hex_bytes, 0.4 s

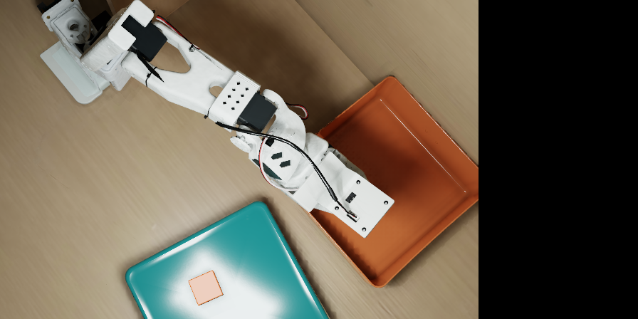R 123 701 114, 64 62 -45, -67 16 -73, 32. Camera 806, 0 98 22, 100 0 0

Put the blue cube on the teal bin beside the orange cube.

7F9A026E16DE8127CCEA4
